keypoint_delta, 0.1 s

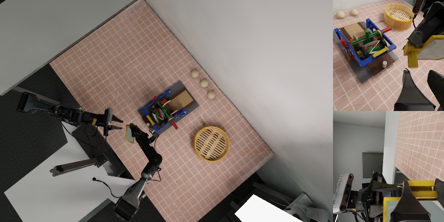R -174 1152 82, -56 28 78, 24 96 -17, 40. L -245 1142 93, 81 57 -14, -7 -14 -99, 29. Camera 1400, 0 99 14, 100 0 0

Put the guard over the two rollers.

R500500500509537493490462506 L500500500499499495500501504
